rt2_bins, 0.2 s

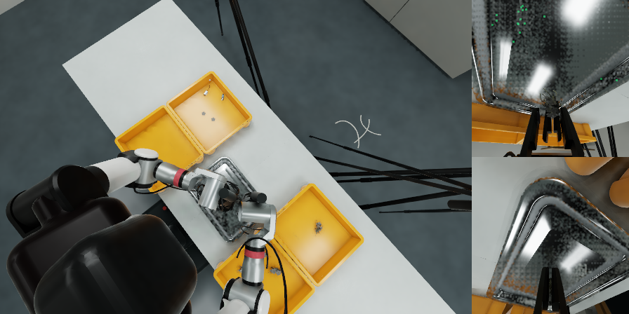R 302 -74 55, 0 0 -100, -86 -51 0, 3. L 275 -29 77, 4 -9 -100, 86 51 -1, 26. Camera 301 -21 1019, 12 14 -98, 78 -63 0

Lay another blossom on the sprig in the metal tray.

0 128 128 128 128 128 128 255 128 128 129 128 128 128 83
